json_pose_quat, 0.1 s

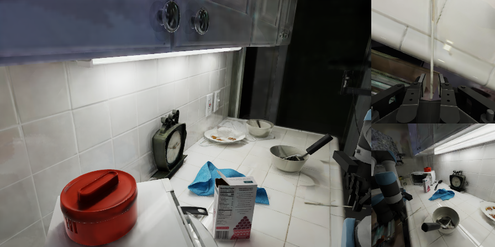R 268 85 18, 0 0 -100, 99 13 0, 21. Camera -467 455 500, 91 23 -34, 25 -97 2
{"arm": {"position": [0.268, 0.085, 0.018], "rotation": [0.001, -0.658, -0.753, 0.000], "gripper": 0.021}}

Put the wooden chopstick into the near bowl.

{"arm": {"position": [0.267, 0.084, 0.017], "gripper": 0.019}}
